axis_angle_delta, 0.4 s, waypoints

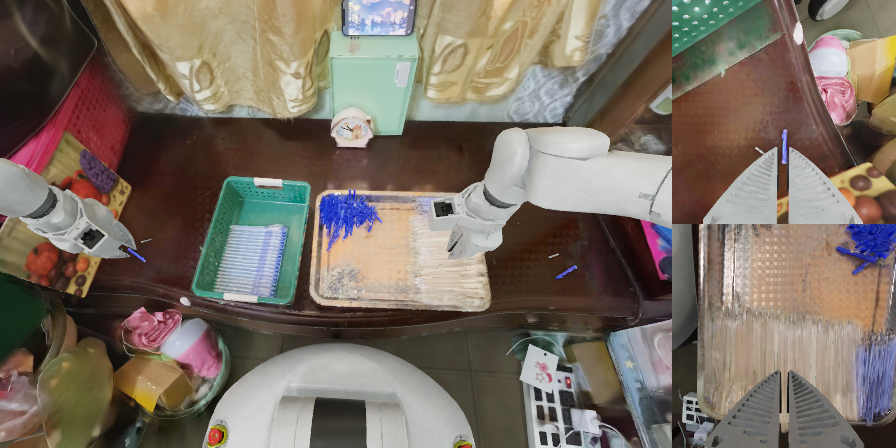R 533 -234 42, 0 1 -100, 100 8 0, 8. L 503 502 48, 10 5 -99, -87 49 -6, 11. Camera 241 -4 722, 46 5 -89, 6 -100 -2

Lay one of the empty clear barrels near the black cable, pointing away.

right position: 0.0 -0.2 1.5; rotation: -0.89 -0.45 0.06 0.2; gripper: 0.5
left position: 0.0 0.0 0.0; rotation: 0.01 0.52 -0.86 0.5; gripper: 1.3
